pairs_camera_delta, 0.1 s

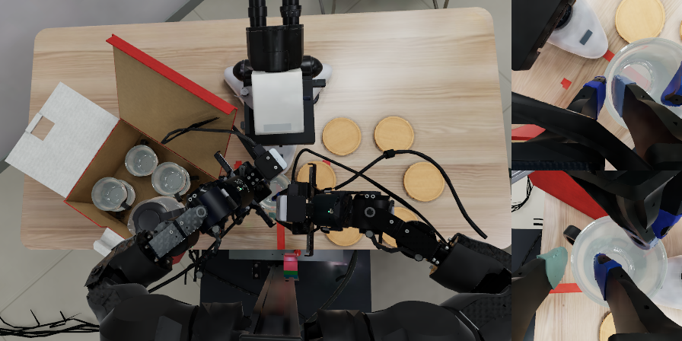R 37 72 738, -75 3 67, 5 -99 9, 24. L 16 14 747, 44 -21 87, 61 79 -11, 5. Camera 926, -7 -14 -99

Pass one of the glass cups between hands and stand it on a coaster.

R: position x=-2 y=+2 z=+1 rotation rx=-0.1 ry=-0.1 rz=-0.3 grip=-24 | L: position x=+1 y=+1 z=-1 rotation rx=+0.0 ry=+0.2 rz=+0.5 grip=-5
